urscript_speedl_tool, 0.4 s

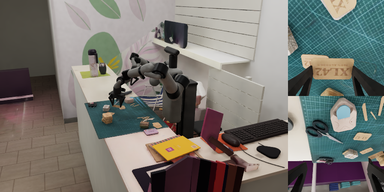R -118 621 1993, -38 87 -32, 49 -10 -87, 89. L -192 708 1750, -6 100 -1, 95 6 -31, 57. Camera 771, 0 34 94, 100 0 0

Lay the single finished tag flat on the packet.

speedl(in_tool([0.000, 0.000, 0.000, 0.00, 0.00, 0.00]), a=5) # right
rq_move(1) # right
speedl(in_tool([-0.044, -0.073, 0.013, 0.02, 0.00, 0.04]), a=5) # left
rq_move(114) # left
